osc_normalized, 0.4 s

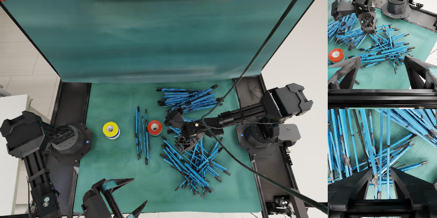R -50 -113 153, 9 -14 -99, 64 -75 16, 24. L -258 96 365, 49 -76 -43, -84 -54 1, 70. Camera -287 19 980, 43 -2 -90, -4 -100 0

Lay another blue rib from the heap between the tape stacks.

[0.058, 0.289, -0.029, 0.113, 0.069, -0.174, 1.00, 0.000, 0.000, 0.000, 0.000, 0.000, 0.000, -1.00]
